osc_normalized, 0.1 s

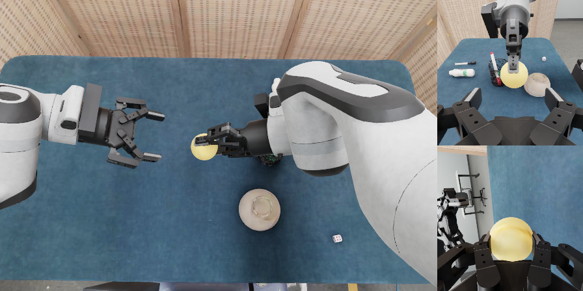R 408 26 213, -5 88 -47, -2 -47 -88, 48. L 403 128 256, 7 -89 -45, -100 -8 0, 85. Camera 173 -14 830, 36 2 -93, 8 -100 1

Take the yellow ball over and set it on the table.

[0.013, 0.022, 0.015, 0.042, -0.011, 0.016, 0.82, 0.007, -0.014, -0.008, -0.027, -0.008, 0.001, -1.00]
